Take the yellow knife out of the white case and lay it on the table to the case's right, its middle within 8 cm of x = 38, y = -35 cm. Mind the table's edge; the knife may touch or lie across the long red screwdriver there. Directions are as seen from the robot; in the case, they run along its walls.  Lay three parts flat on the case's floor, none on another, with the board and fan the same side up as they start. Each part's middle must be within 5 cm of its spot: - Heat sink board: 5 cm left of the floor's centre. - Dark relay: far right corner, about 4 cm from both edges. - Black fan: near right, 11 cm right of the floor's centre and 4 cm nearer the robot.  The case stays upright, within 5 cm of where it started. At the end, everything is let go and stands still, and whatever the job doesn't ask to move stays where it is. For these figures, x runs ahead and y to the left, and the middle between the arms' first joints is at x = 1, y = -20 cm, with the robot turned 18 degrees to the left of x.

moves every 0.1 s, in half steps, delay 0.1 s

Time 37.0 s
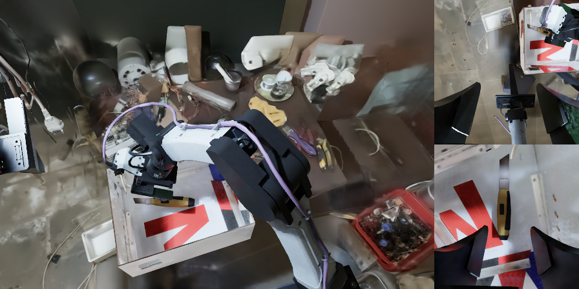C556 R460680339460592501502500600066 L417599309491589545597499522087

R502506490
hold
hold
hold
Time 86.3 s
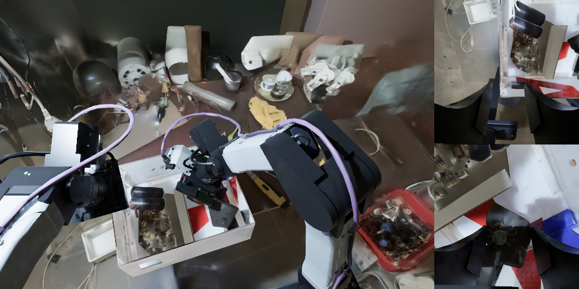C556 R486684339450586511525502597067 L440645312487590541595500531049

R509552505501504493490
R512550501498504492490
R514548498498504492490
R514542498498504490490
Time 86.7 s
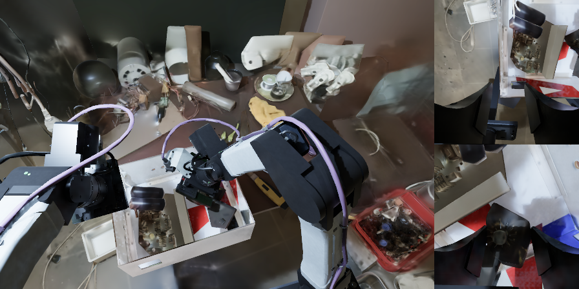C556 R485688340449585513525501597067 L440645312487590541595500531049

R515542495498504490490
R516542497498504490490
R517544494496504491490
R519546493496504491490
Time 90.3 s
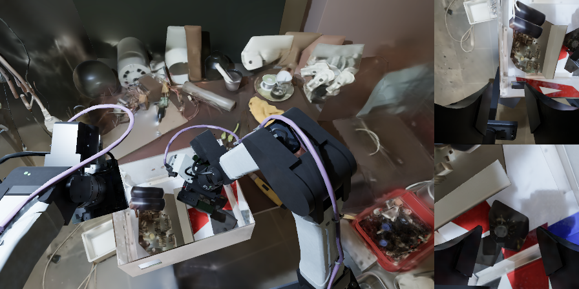C556 R487693339453587512526501596085 L440645312487590541595500531049

R476334515502504504500
R481334511498510501500
R495364522493526499500
R503390534488538499500
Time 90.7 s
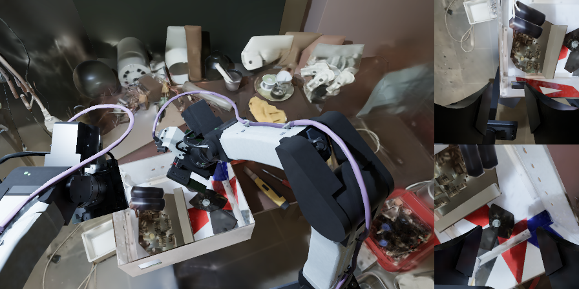C556 R483671345450585517527497596085 L440645312487590541595500531049

R510424550489548501500
R513448562490554502500
R516474572491558504500
R513494576491560504500
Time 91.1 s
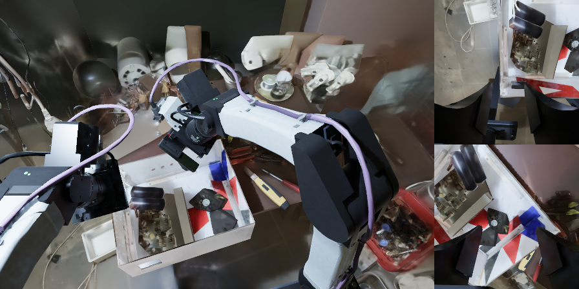C556 R482655354452584525547500588085 L440645312487590541595500531049

R509500577494560505500
R506494583497560508500
R504488589500560509500
R503484596502562510500
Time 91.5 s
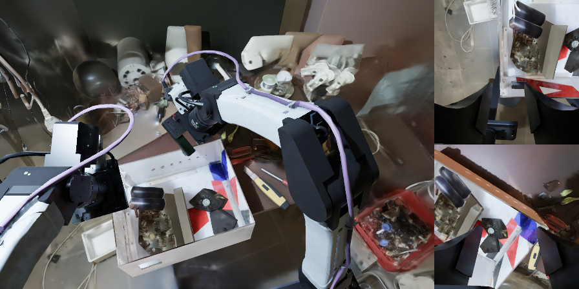C556 R483657364460586533569504572085 L440645312487590541595500531049

R503484596502562510500
R504488595502562510500
R507490591501562511500
R509492591500562509500
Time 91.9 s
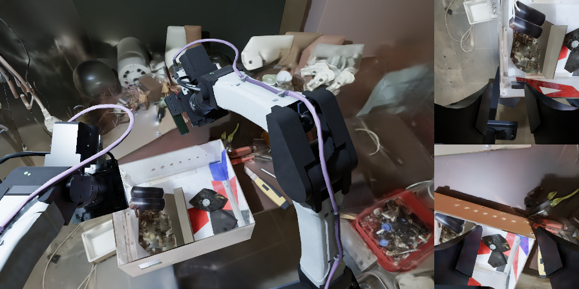C556 R483656378467584544586507551085 L440645312487590541595500531049

R511494590500562509500
R512496587499562507500
R515506584498562505500
R516514583498562505500
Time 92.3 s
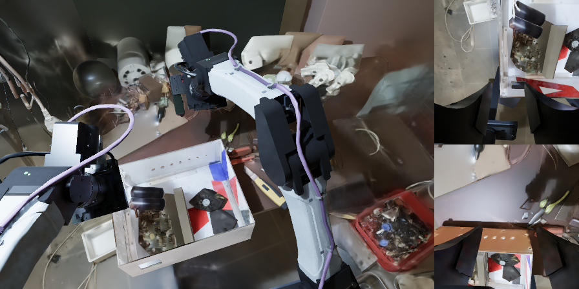C556 R483656392477583551596511525085 L440645312487590541595500531049

R519538570494558501500
R521558561490554498500
R522550538492540497500
R520560515490526493500
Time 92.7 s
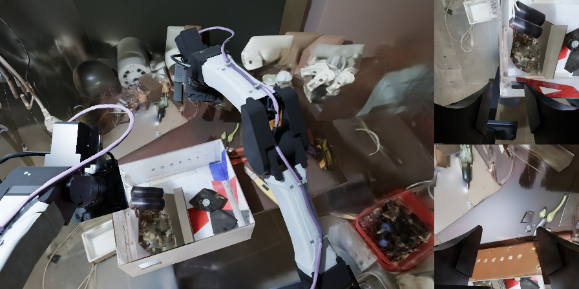C556 R483662404489584554599512501085 L440645312487590541595500531049

R519566502490516492500
R512574508491512491500
R510560508495508494500
R510560507495508494500
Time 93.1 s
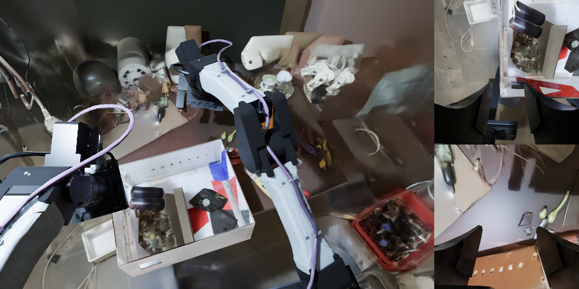C556 R485674404496587549599508494085 L440645312487590541595500531049

R507550510497506495500
R506550513497506495500
R504548514497506495500
R503538512498506496500
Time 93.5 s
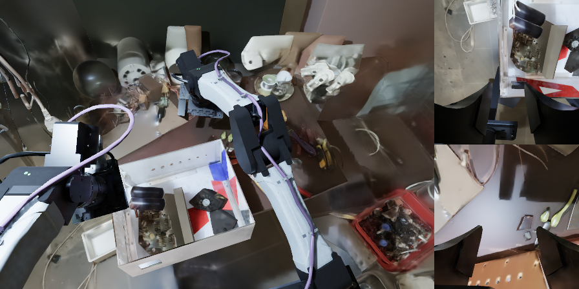C556 R485682404498589545600506493085 L440645312487590541595500531049

R504524509500506496500
R506518508501506497500
R504516509501506497500
R504520509501506497500
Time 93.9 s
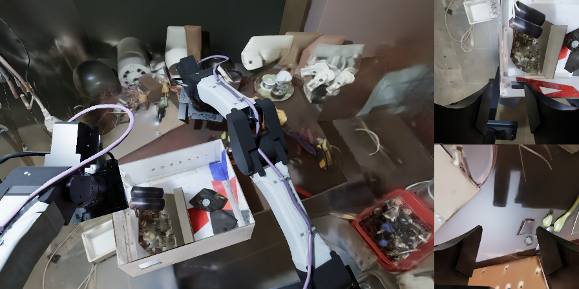C556 R485686404499590544600504493085 L440645312487590541595500531049

R504524509501506497500
R505526506498506496500
R504520509501506497500
R506512508
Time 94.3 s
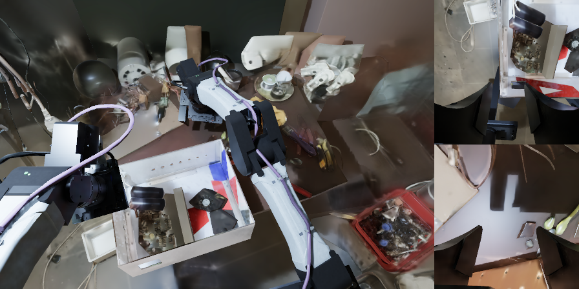C556 R485690404499590543600504493085 L440645312487590541595500531049

R507508506
R507506506
R507506506
R507506506
R507506506
R506506504
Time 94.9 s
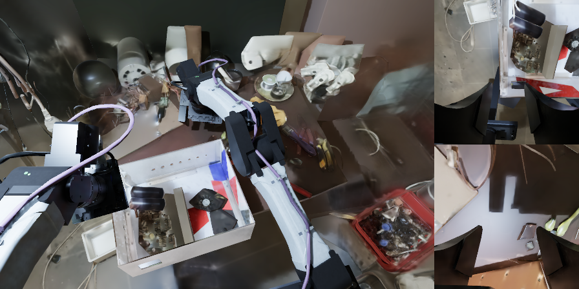C556 R485690405500590543600504492085 L440645312487590541595500531049

R504506505
R502504504
R502504504
R500498504
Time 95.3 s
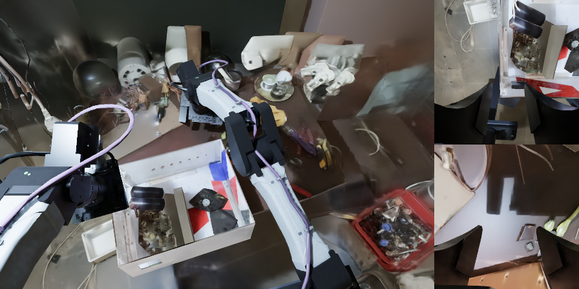C556 R486691405502590543600503491085 L440645312487590541595500531049

R500492504
R500492504
R499494503
R499494503
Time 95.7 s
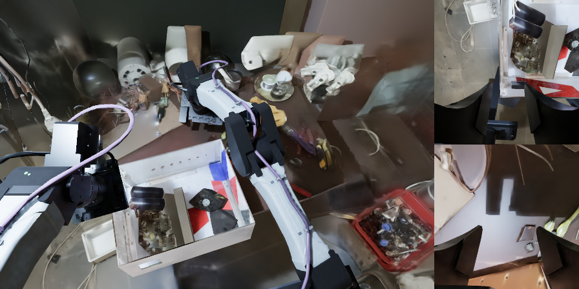C556 R486691405502590543599503490085 L440645312487590541595500531049

R498494501
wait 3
R504508494497498499500
R508518488495498498500
R509528482494500496500
R512536479492498497500
R508528483
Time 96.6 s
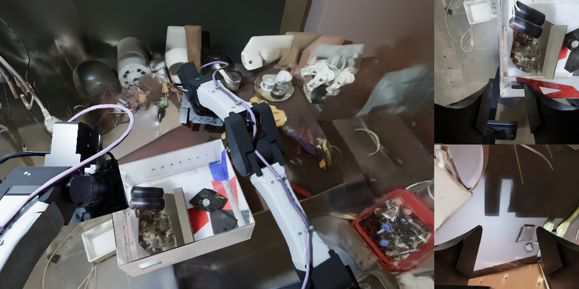C556 R487693404503591542600502490085 L440645312487590541595500531049

R505516491
R501508497
R499506498500498500500
R498504496
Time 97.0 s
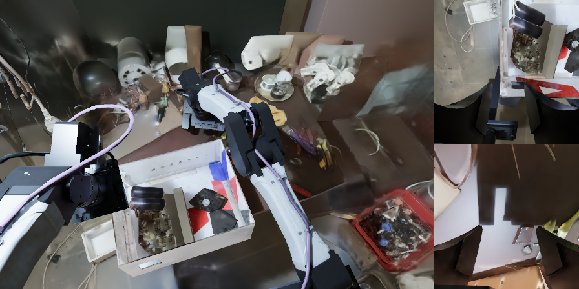C556 R488697402504592540599500490085 L440645312487590541595500531049

R499502498
R500504496
R500508496
R501510493497498499500
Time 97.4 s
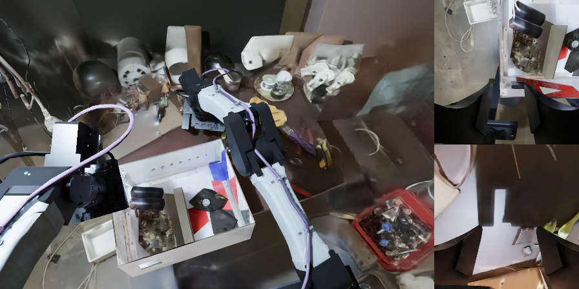C556 R488698402504592540599500490085 L440645312487590541595500531049

R500506496
R500506496
R500510496
R501512493497498499500
R501512493
R501512493
R501512493
R501512493
R501512493
R501512493
R501512493
R501512493
R501512493
R500510496
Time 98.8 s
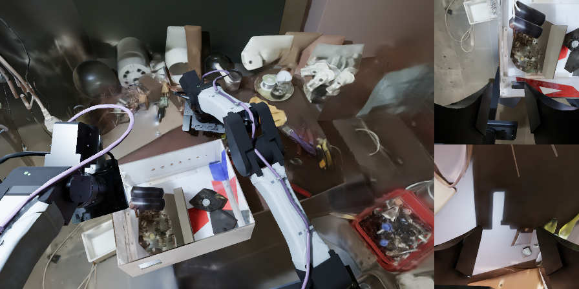C556 R489699401504592539599500490085 L440645312487590541595500531049

R499506498
R499506498
R499506498
R499506498
R499506498
R499506498
R499506498
R499504498
R499504498
R499504498
R499504498498500501460
R498504496497500499460
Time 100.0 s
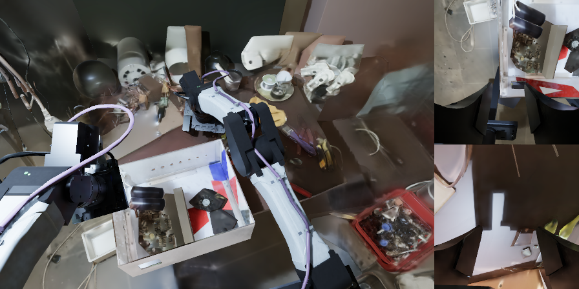C556 R489699401504592539600500490085 L440645312487590541595500531049

R502504495497500499461
R501504493497502499484
R503506492497502499491
R500504491
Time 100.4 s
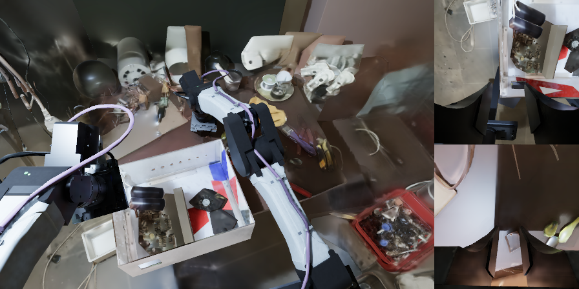C556 R488699402504592540600500491031 L440645312487590541595500531049

R503504492
R503504492
R498504490
R492502488497500499500
R490502487497498499500
R487500486
R484486490501498502500
R482472495503498503500
R480454500506498504500
R476436505510498507500
R475426507510498508500
R474418510512498508500
R474418510512498508500
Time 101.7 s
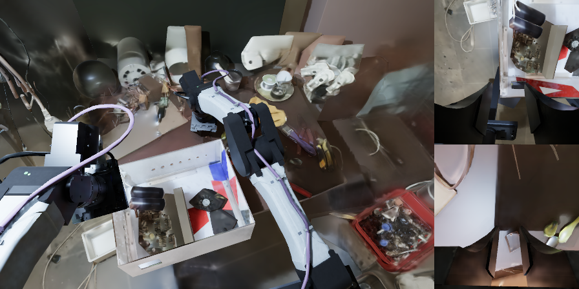C556 R488699402504592540600500491031 L440645312487590541595500531049

R474418510512498508500
R477420508510506508500
R481422507510514508500
R488424503509528509512
R492426502507538510512
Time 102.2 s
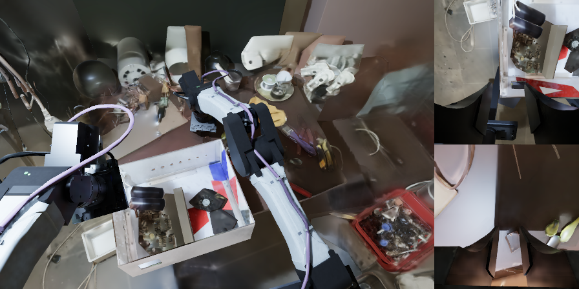C556 R488699402504592540599501488033 L440645312487590541595500531049

R495428503506536508508
R503430501506540504509
R505432506508542503508
R505436511510538502505
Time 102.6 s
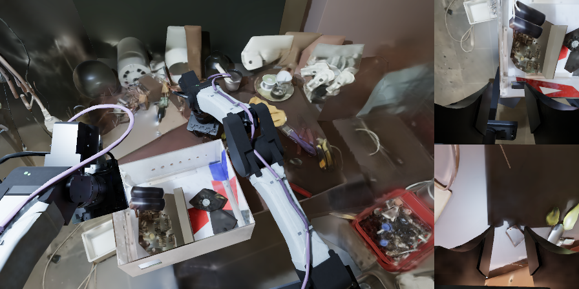C556 R488698399508593536596502473048 L440645312487590541595500531049

R503444512510532502500
R504452509507528501500
R504456509508520498500
R501458513508514498500
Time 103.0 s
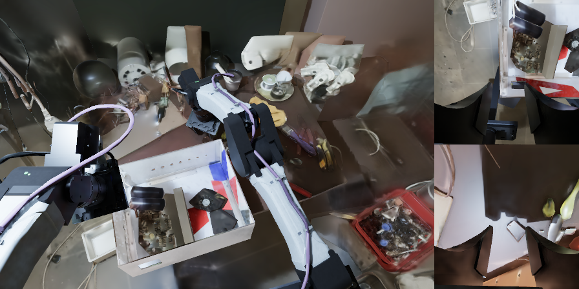C556 R489696399511593535592504460051 L440645312487590541595500531049

R503460512508510498500
R502458514510508498500
R502458514510506498500
R500460513510504498500
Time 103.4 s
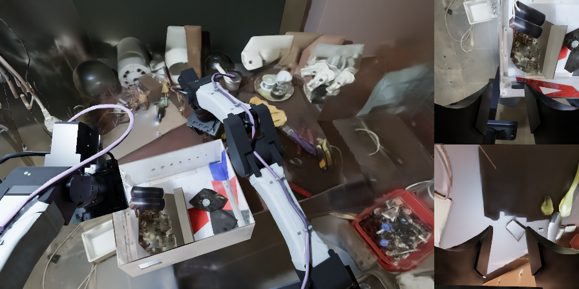C556 R489696399513593534590503457051 L440645312487590541595500531049

R495460513509502500500
R494464511507500501500
R492466510508500503500
R493470508506500504500
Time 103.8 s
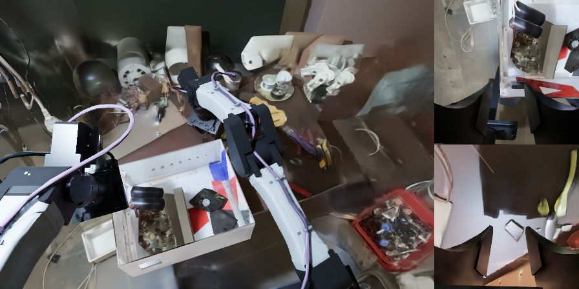C556 R490695400515593535589502455051 L440645312487590541595500531049

R492474506
R494478505
R497488503
hold
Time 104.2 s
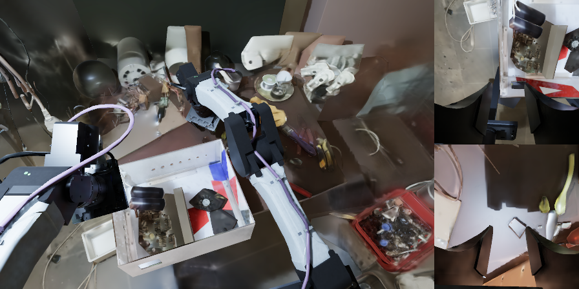C556 R489691401514592538589505455051 L440645312487590541595500531049

R502510495
R504512494
R503510497
R500504500
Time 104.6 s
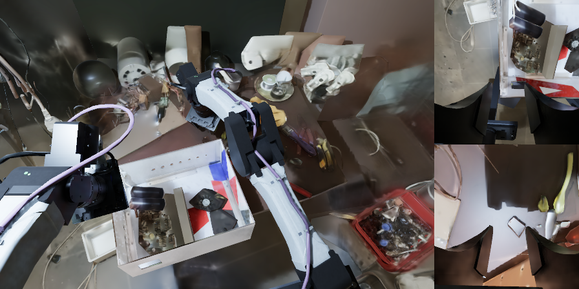C556 R489691400515592537589504455051 L440645312487590541595500531049

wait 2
R498512496497500499500
R499522489
R502532486495502498495
R502538481494502496495
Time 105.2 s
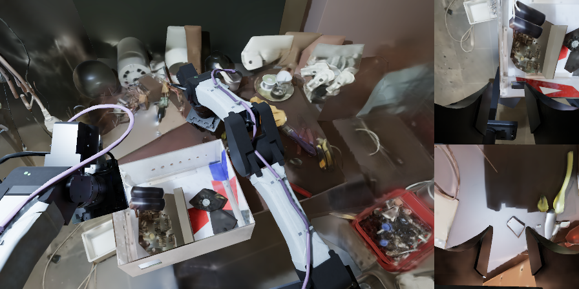C556 R490692399515592536589503455050 L440645312487590541595500531049

R498526490
R498526490
R498526492
R500526491497500497500
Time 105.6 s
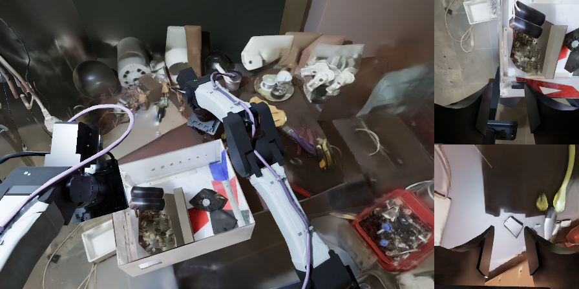C556 R490694398516593534589502454046 L440645312487590541595500531049

R502524495
R502524495
R501528493497500497500
R503530492
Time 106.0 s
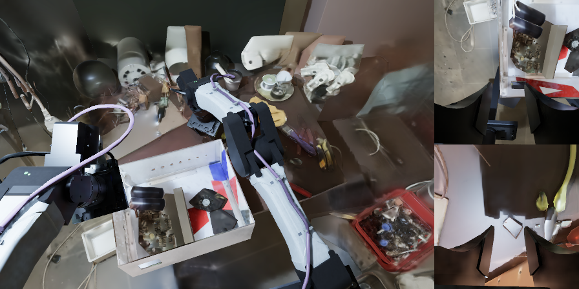C556 R490695397516593534589502454046 L440645312487590541595500531049

R503530492
R503532492494500496500
R504536489494500496500
R504538489494500496500
R506542489494500496500
R505542487491500495500
R505542487491500495500
R506540489494500496500
R505544487494500496500
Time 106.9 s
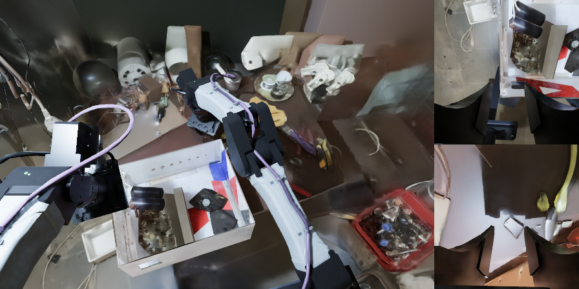C556 R490695398516593535589502454046 L440645312487590541595500531049

R507546486491500495500
R508544483491500495500
R507538486493500494500
R502518495
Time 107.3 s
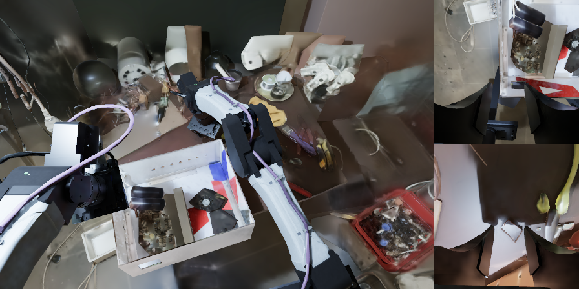C556 R490699397517593532589500454046 L440645312487590541595500531049

R499506498
R500506500
R500504500
R501506497
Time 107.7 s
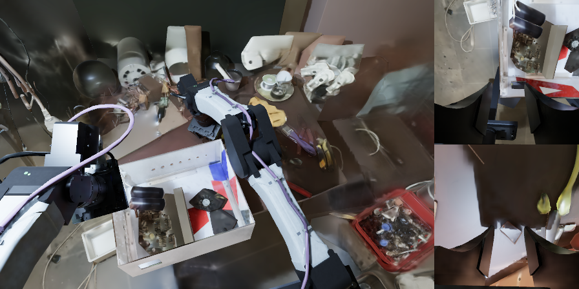C556 R490699397517593532589500454046 L440645312487590541595500531049

R501506497
R503504497
R503504497
R503506497
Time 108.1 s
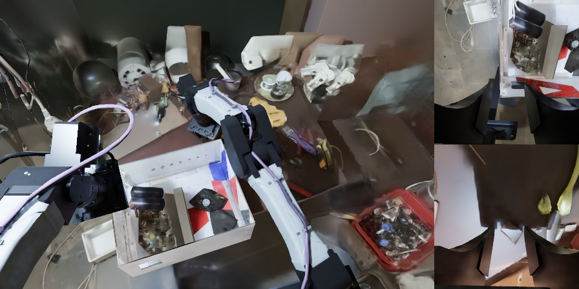C556 R490699397517593533589499454046 L440645312487590541595500531049

R503504497
R503504497
R503504497498500501478
R503504497498500501478
R503504497497500499487
R503504497497500499491
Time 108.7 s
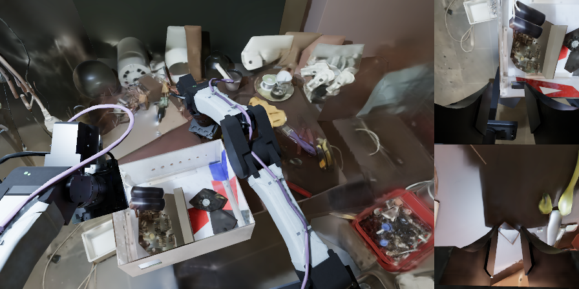C556 R490699397517593533589500454034 L440645312487590541595500531049

R503504497497500499491
R503504497497500499491
R503504497
R503504497
R503504497
R503504497
